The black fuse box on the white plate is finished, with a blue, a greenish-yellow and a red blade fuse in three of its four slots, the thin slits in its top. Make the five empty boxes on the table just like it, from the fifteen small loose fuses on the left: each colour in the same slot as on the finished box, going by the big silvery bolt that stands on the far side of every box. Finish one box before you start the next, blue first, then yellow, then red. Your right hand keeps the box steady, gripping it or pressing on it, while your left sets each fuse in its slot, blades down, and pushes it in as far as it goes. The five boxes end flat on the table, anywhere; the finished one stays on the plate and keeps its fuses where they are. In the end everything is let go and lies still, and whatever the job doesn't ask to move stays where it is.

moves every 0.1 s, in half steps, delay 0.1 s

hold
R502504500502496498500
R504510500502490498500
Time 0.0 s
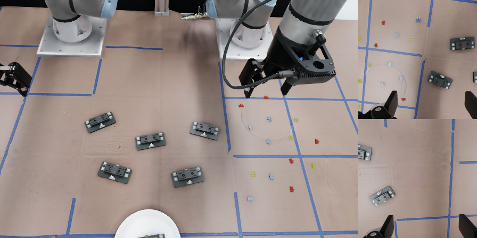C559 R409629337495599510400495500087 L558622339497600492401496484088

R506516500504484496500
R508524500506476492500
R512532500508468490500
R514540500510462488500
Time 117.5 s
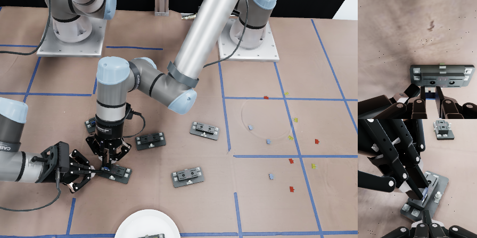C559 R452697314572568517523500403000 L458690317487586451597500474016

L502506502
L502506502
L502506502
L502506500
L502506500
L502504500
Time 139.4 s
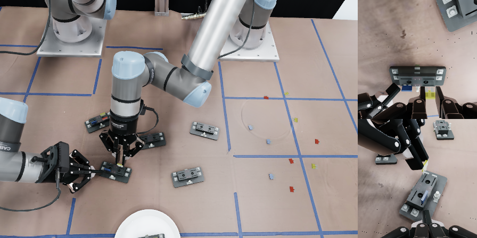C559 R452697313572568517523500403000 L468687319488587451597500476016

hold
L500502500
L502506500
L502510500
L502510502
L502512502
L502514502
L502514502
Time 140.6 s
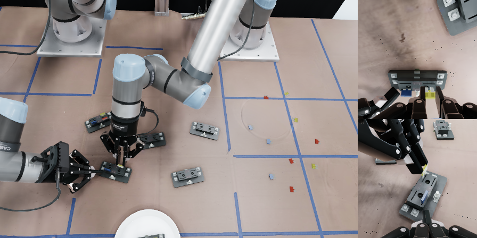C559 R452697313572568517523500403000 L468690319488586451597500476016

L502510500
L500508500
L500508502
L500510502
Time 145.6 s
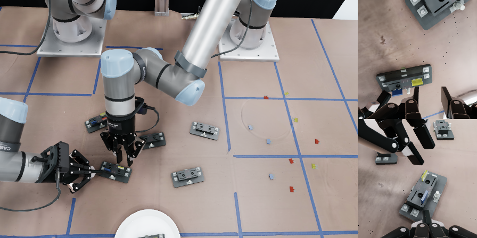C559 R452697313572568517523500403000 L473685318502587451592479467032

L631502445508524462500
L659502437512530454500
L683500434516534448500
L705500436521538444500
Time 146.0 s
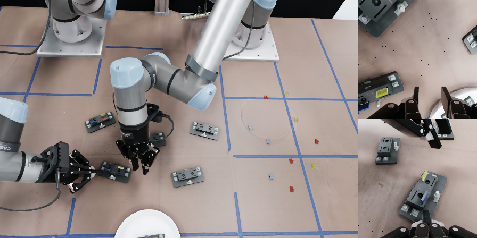C559 R452697313572568517523500403000 L489686311512588454583466457032

L721498438527542440500
L733496444531544438500
L742496452537546438500
L744494462543546440500
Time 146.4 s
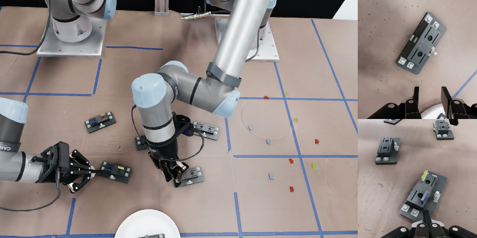C559 R452697313572568517523500403000 L515685303526588460564453439032

L744492472547546444500
L738490482548544448500
L728488492550544452500
L714488500550542458500
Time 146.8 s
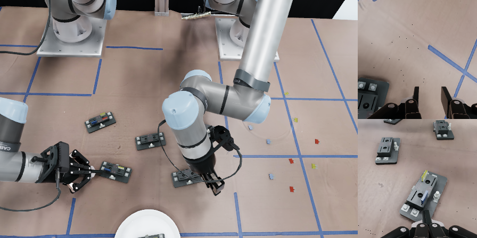C559 R452697313572568517523500403000 L544684300540587470540454420032

L698488506548538462500
L676488510544534468500
L650490513540528474500
L620492513532522480500
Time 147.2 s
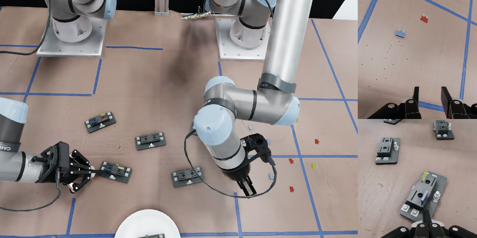C559 R452697313572568517523500403000 L567683300549585480520466408032

L586494513524516486500
L556496509516510492500
L532498506510506496500
L518500504506504498500
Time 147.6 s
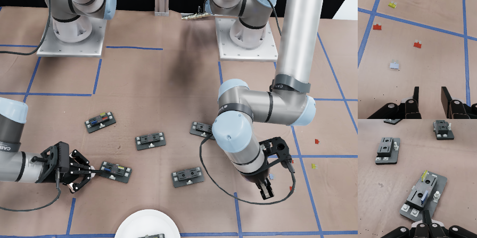C559 R452697313572568517523500403000 L577682301553584485513474404032

L508500502
L504500502
hold
hold
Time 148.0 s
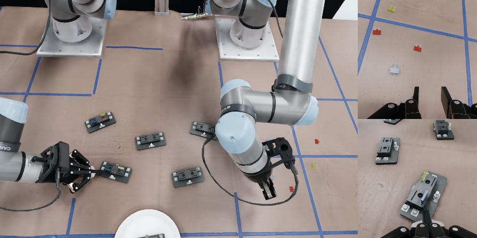C559 R452697313572568517523500403000 L578682301553584485512476404032

hold
L514510502502502492500
L546528502508506476500
L588550507518514454500
L622570515531520432500
L640574523541524418500
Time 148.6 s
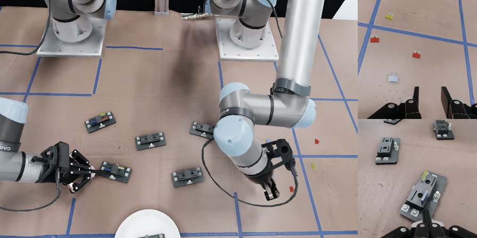C559 R452697313572568517523500403000 L585685301562577486505479402032

L634568527543522416500
L608552527539518430500
L572534521528512450500
L542522514518508470500
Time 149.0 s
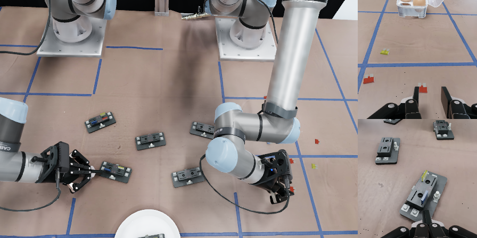C559 R452697313572568517523500403000 L600692304583555491492495400032

L522514508510504484500
L510510506504502492500
L504508504
L502506502
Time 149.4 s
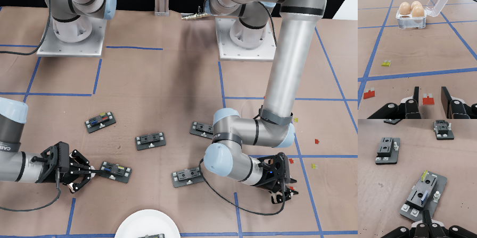C559 R452697313572568517523500403000 L602693305586550491490500400032

L500506502
L500506502
L500506502
L500506502
L500506502
L500506502
L500506502
L500504502
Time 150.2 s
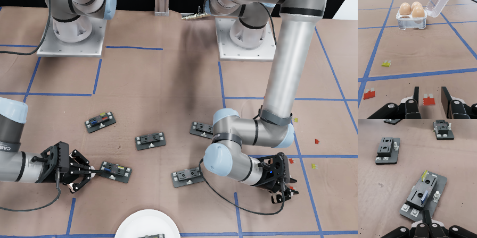C559 R452697313572568517523500403000 L603693305586550491490500400032

hold
hold
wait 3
L500502498500498500494
L500504498500496500494
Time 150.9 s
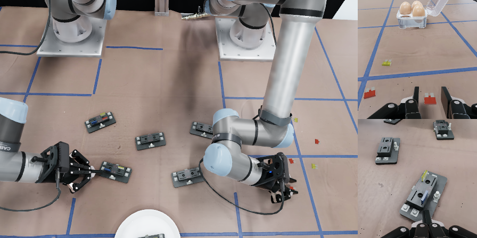C559 R452697313572568517523500403000 L603694306586550492490500400032

L500508498500496500494
L500508498500494500490
L500508498
L500508498
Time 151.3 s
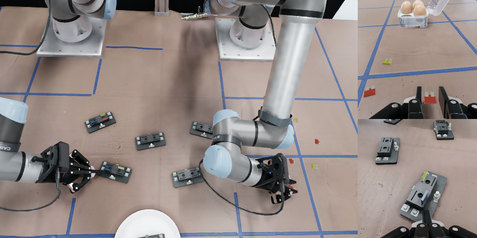C559 R452697313572568517523500403000 L603695306586550493492500400026

L500508498500494500500
L500508498
L500508498
L500508498
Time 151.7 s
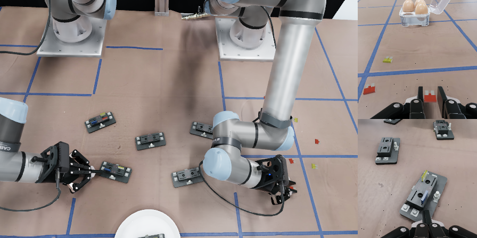C559 R452697313572568517523500403000 L603696306587550495494500400022

L500508498
L500506498
L500506500
L500506500
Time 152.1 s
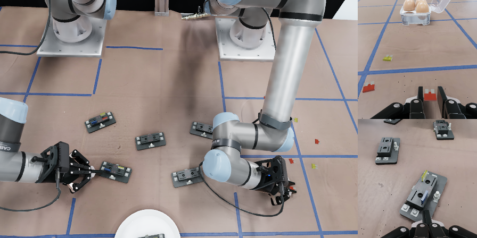C559 R452697313572568517523500403000 L603697305587550496495500400022

L500506500
L500504498
hold
hold
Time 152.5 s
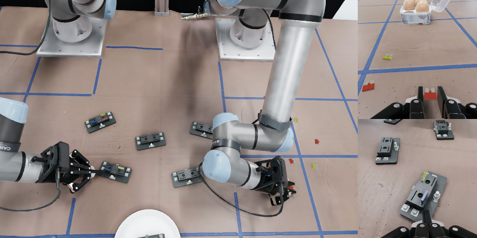C559 R452697313572568517523500403000 L603697306587550496495500400022

hold
hold
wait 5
L500500502500500500478
L500500502500500500478
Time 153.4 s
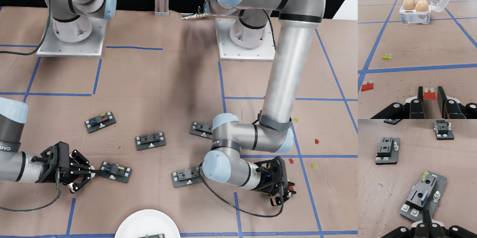C559 R452697313572568517523500403000 L603697305587550496495500400022

L500500502500500500478
hold
L500500502500500500484
L500500502500500500484
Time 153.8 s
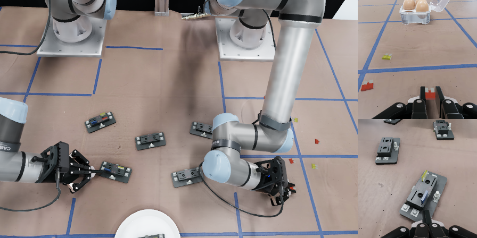C559 R452697313572568517523500403000 L603697305587550495495500400016

L500500500500500500484
L500500500
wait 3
L500488500
L500476500
L500478500
L498472500500500506490
L496472500500500512490
L494470500498500518490
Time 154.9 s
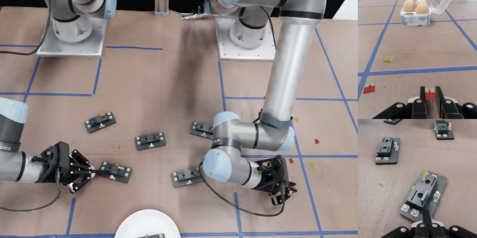C559 R452697313572568517523500403000 L602695305586551496495500400016

L492468500496498522490
L490466500492498524490
L488466500490496526490
L486466500486494528490
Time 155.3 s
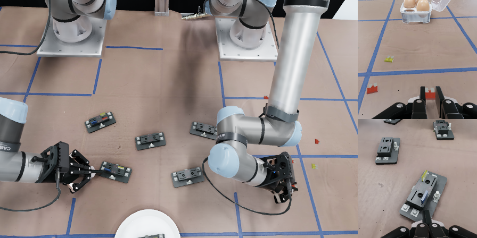C559 R452697313572568517523500403000 L601691306581558495496497400016

L486466500484492530490
L484466500482490534490
L482466500480488534490
L480466500478486536490
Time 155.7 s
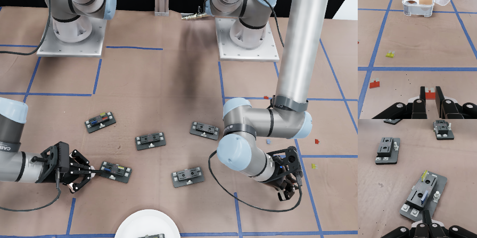C559 R452697313572568517523500403000 L599688306573568493500490400016

L480466500476482538490
L478466500476480540490
L478466502474478540490
L476466502474474542490
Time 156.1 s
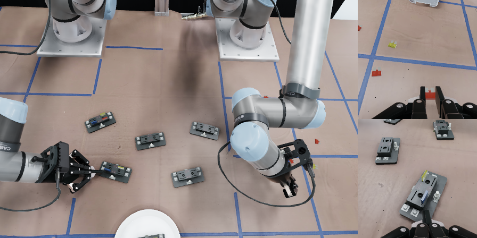C559 R452697313572568517523500403000 L597684306562578491509481402016

L476466502474472542490
L476466502474468544490
L474466502476466544490
L474466502476462546490
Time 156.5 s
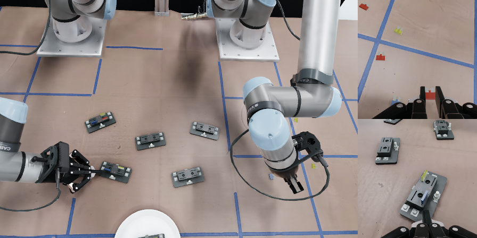C559 R452697313572568517523500403000 L594680306548587489525474407016

L472466502478460546490
L480472500484468534490
L486480500490478524490
L492488500494486514490
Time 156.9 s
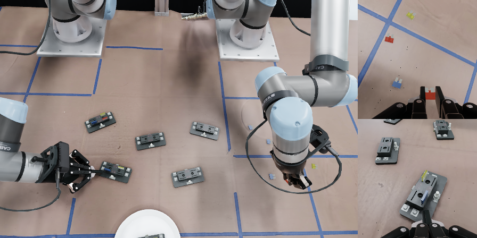C559 R452697313572568517523500403000 L591677306535593487543472414016

L496490498496492506490
L500492498
L500494498
L502494498
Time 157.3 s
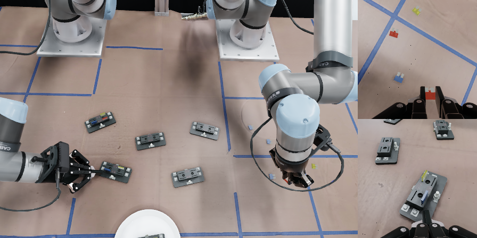C559 R452697313572568517523500403000 L590676306533594487546472416016

L502496498
L502496498
L502496498
L502496498
L500496498
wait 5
L494500498
L478502494498498502490
L454506488494494506490
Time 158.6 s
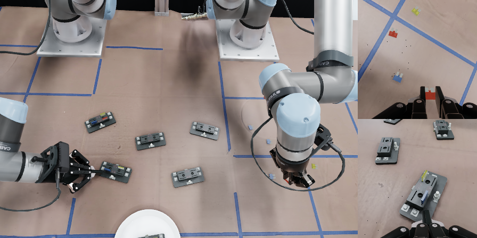C559 R452697313572568517523500403000 L590676306533593487547472416016

L424510479490488510490
L390516471486482514490
L356518467482476518490
L324522464478470520490
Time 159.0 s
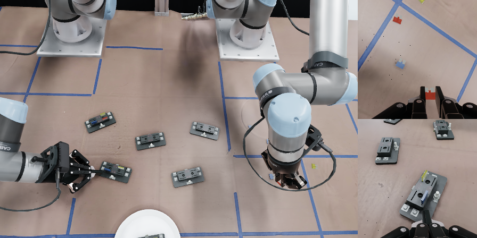C559 R452697313572568517523500403000 L580676303530594484552470420016

L296524466476466524490
L272526472476462528490
L250526480476460532490
L234528490478458536490
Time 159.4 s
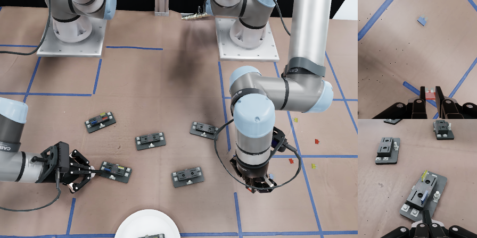C559 R452697313572568517523500403000 L556678299523595478566468432016

L294522496484468528490
L286524506486468530490
L280524518488466532490
L260526530488464536490
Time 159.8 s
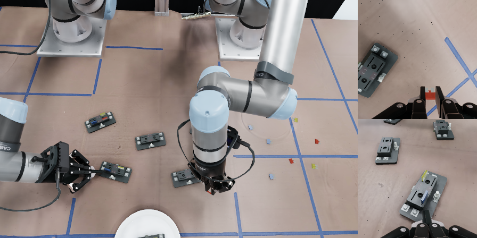C559 R452697313572568517523500403000 L529681298514595473579473445016

L246526542490462538490
L302522536494470530490
L306522544496470530490
L314522550498472528490
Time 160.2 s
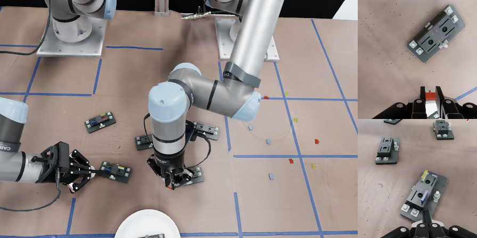C559 R452697313572568517523500403000 L501683302505595470589483459016

L311522558498470528490
L317520562500472528490
L335520560502474526490
L363516555502480522490
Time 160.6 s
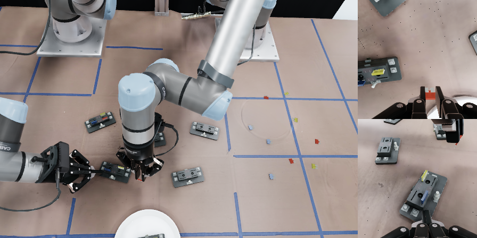C559 R452697313572568517523500403000 L479685309497595470595493470016

L400514541502486516490
L436512527502490510490
L464510516502494506490
L482508510
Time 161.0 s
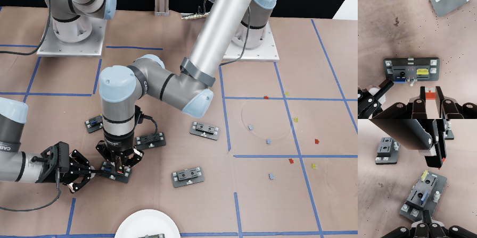C559 R452697313572568517523500403000 L468685314493595470597499475016

L492508506
L496506504
L498506502
L498506502
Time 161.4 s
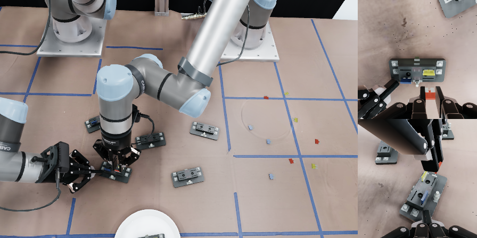C559 R452697313572568517523500403000 L467686314493595470597500476016

L500506502
L500506502
L500508502
L500506500
L500506500
L500506500
L500506500
L502506502
L502504502
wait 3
L502506500508500498490
L502510500516500496490
L502512500524500494490
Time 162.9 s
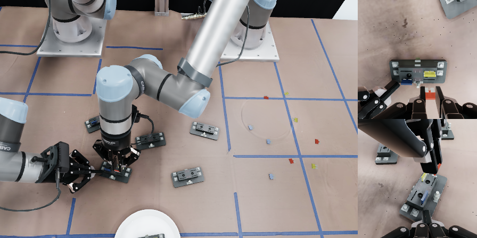C559 R452697313572568517523500403000 L467687314493596472597500476016

L500512498528500492490
L500510498524500494490
L500510498516500496490
L500508498510500498490
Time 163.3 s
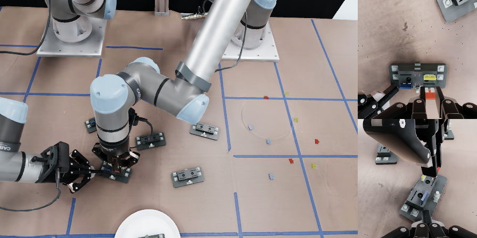C559 R452697313572568517523500403000 L467688314496598482597500476016

L500510498
L500508498
L500508498
L500506498
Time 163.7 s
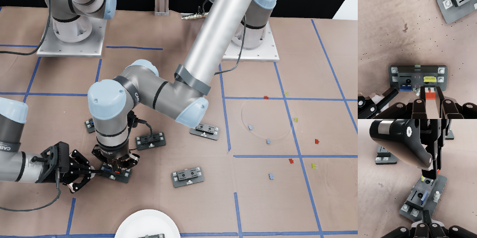C559 R452697313572568517523500403000 L467689314496599484597500476016

L500506498
L500506498
L500506498
L500506498
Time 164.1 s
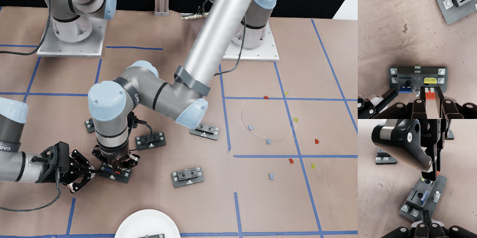C559 R452697313572568517523500403000 L467690314496599484597500476016

L502506498
L502506498
L502506500
L502506500
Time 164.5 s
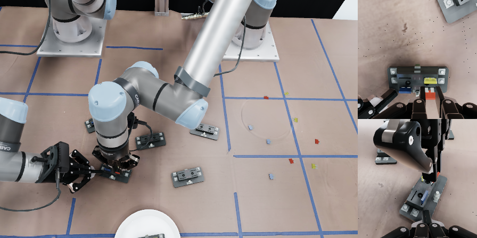C559 R452697313572568517523500403000 L467690314496599484597500476016

L500506500
L500506500
L500506500
L500506500
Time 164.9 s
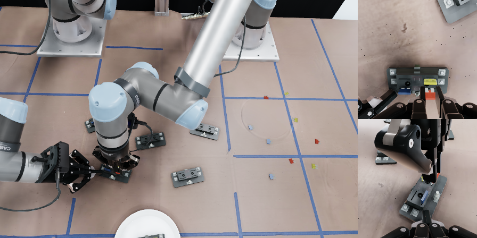C559 R452697313572568517523500403000 L467691314496599484597500476016

L500506500
L500506500
L500504500
hold
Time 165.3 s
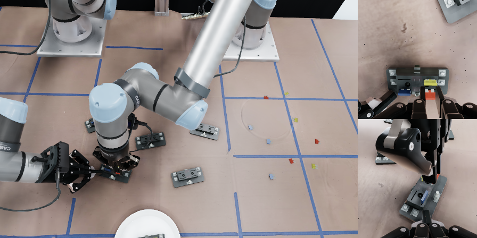C559 R452697313572568517523500403000 L467692314496599484597500476016

hold
hold
hold
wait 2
L500498500500500500514
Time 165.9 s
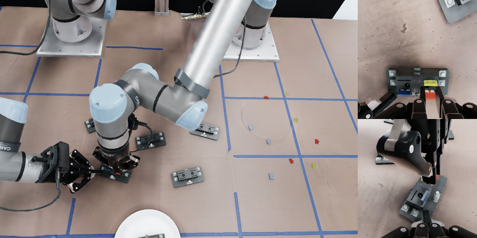C559 R452697313572568517523500403000 L467692314496599484597500476016

L500498498500500500508
L500498498500500500508
L500498498500500500508
L500498498500500500508
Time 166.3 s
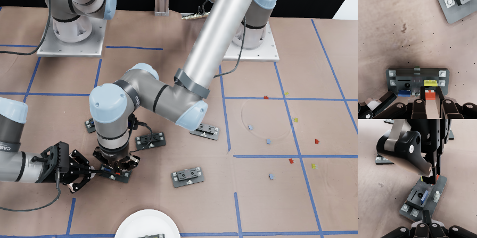C559 R452697313572568517523500403000 L467692314496599484597500476028

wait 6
L500490500
L500480500496500500500
L500480500496500500495
L500480498494500500495
